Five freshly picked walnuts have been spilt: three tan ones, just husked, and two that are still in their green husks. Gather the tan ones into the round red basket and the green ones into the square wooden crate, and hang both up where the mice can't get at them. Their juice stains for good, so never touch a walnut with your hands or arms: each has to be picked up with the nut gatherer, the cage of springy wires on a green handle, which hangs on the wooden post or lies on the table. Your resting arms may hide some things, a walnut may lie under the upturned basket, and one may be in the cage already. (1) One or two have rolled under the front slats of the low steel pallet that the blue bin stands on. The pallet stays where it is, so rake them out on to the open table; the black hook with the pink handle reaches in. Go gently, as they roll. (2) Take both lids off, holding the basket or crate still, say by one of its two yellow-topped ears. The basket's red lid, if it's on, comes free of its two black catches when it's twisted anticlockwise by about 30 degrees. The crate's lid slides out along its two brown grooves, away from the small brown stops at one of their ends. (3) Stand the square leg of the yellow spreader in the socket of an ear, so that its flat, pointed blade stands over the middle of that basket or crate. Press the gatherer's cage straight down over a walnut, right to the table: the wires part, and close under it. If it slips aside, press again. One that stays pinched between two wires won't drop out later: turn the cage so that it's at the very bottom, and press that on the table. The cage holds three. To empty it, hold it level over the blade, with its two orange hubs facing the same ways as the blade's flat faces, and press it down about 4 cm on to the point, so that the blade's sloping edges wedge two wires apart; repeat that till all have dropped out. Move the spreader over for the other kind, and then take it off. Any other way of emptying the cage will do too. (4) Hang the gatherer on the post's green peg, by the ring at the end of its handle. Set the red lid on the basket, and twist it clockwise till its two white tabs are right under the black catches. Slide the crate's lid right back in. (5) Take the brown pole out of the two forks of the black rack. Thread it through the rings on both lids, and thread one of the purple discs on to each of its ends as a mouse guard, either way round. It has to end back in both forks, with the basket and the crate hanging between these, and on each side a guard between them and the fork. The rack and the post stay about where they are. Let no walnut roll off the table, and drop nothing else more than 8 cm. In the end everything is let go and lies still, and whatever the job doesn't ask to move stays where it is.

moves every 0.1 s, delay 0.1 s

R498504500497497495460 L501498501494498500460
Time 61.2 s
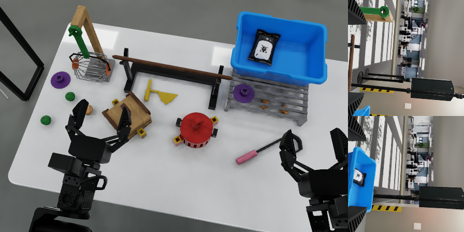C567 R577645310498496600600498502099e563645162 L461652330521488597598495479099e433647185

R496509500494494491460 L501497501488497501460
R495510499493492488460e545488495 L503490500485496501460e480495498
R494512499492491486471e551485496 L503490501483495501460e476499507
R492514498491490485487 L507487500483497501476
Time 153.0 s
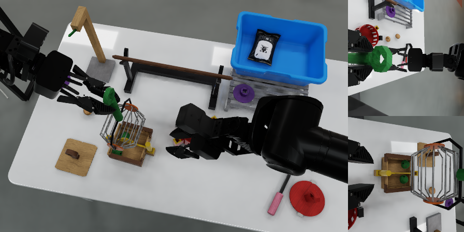C567 R499682307438576518528500596036e606608255 L469641316583551476472499404020e380610254

hold
hold
hold
hold
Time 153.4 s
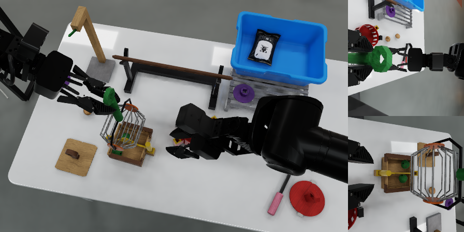C567 R499682307438576518528500596036e606608255 L469641316583551476472499404020e380610254

hold
hold
hold
hold
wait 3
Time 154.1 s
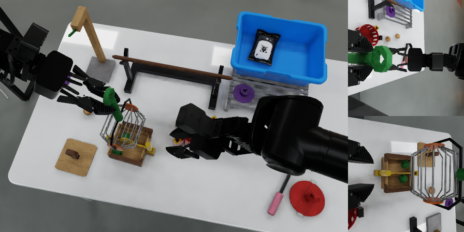C567 R499682307438576518528500596036e606608255 L469641316583551476472499404020e380610254

hold
hold
hold
hold
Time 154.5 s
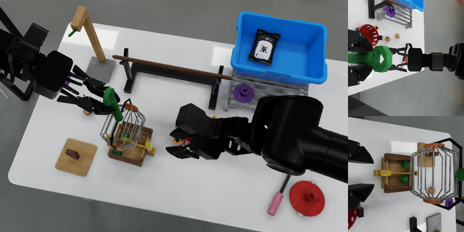C567 R499682307438576518528500596036e606608255 L469641316583551476472499404020e380610254

hold
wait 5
R497505500501506501500 L494505512500495500490
R494509499501512502500 L489510523501489500490
R492513494500514502500 L482515528500485500490
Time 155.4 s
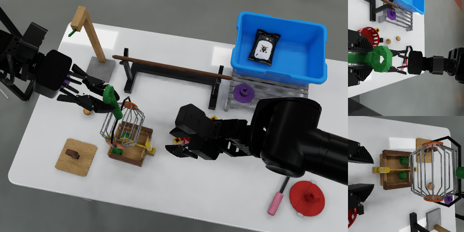C567 R498683308439575525537499593036e605611254 L467643321584551483480500402020e380610253

R491512495502514503500 L479516526499485500490
R492509494501510503500 L482514521499489500490
R493509494500510503500 L481514519500489500490
R492509498502513503500 L477515521500487500490
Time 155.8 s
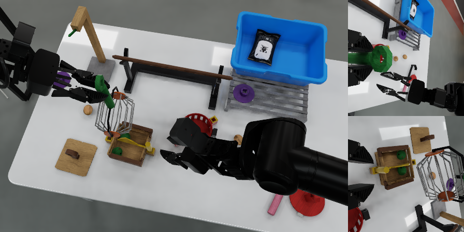C567 R495687308442572538553497585036e604619250 L460648330587550498498501400020e378609250

R491510494501511502500 L476516518499489500490
R492510494500511502500 L475515517500489500490
R492509498501513503500e490524486 L473516517500487500490
R492511495501512503500e490525484 L472518515499488501490
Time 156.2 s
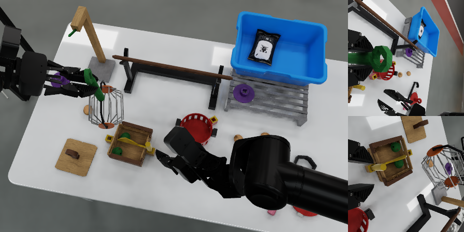C567 R492691307448569550568497574036e601627246 L450654337586550513515501401020e377609247

R493510495501510503500 L473516513499489501490
R494508496501508502500 L476513510499491501490
R496507498500507502500 L480511508499493501490
R497505498500506502500 L484509507499494501490
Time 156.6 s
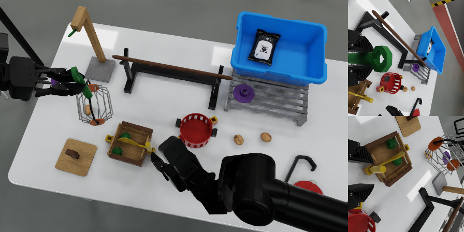C567 R490694306453567558576499564036e597634242 L441659342583551523527500404020e376608244

R498505499500506501500 L486507506500495501490
R497504498500504500500 L489506504500496500490
R499502499 L493504502
R499504500501504501500 L496502501
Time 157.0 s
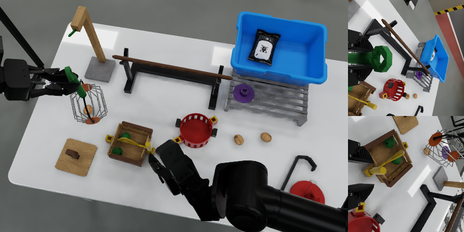C567 R489695305456566560580499560036e595637240 L437661343581551528532500405020e375608243

R498506500501507502500 L498501501
R495508496500508502500
R496508496501508501500
R496508496500507501500
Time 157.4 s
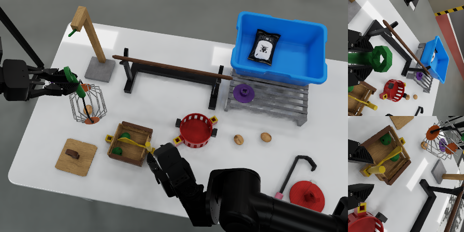C567 R488697306461564567586499550036e592640237 L437661343581551528533500405020e375608243

R498506497499503501500
R499502499
hold
hold
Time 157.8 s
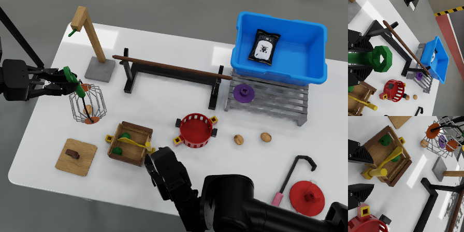C567 R487698305462564567588500548036e589642236 L437661343581551528533500405020e376609244

hold
R497508507 L490505507
R493514514501501499500 L479510514
R490516517 L478514517
R489517516 L482514515
R492514513 L490517508
